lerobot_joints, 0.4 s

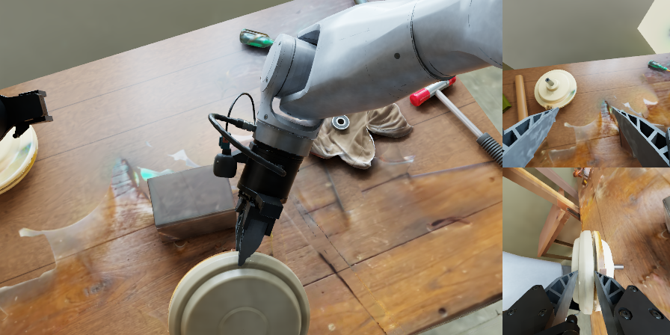R joints 23 -69 -65 -87 106 20 68, 298 -32 152, -55 60 -58, 65 -13 -75, 24. L joints 6 -38 -13 -96 -135 51 58, 551 184 246, 52 -11 -84, -17 -98 3, 83. Camera 103 40 791, 43 -19 -88, -40 -91 0
{"right_j1.pos": 23.3, "right_j2.pos": -69.2, "right_j3.pos": -65.2, "right_j4.pos": -86.8, "right_j5.pos": 106.2, "right_j6.pos": 19.8, "right_j7.pos": 67.8, "right_grip.pos": 29, "left_j1.pos": 6.0, "left_j2.pos": -37.6, "left_j3.pos": -12.9, "left_j4.pos": -95.8, "left_j5.pos": -134.9, "left_j6.pos": 50.8, "left_j7.pos": 58.1, "left_grip.pos": 100}

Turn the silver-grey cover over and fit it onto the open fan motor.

{"right_j1.pos": 22.9, "right_j2.pos": -69.6, "right_j3.pos": -65.4, "right_j4.pos": -85.1, "right_j5.pos": 106.0, "right_j6.pos": 20.4, "right_j7.pos": 69.7, "right_grip.pos": 46, "left_j1.pos": 6.0, "left_j2.pos": -37.6, "left_j3.pos": -12.9, "left_j4.pos": -95.8, "left_j5.pos": -134.9, "left_j6.pos": 50.8, "left_j7.pos": 58.1, "left_grip.pos": 100}
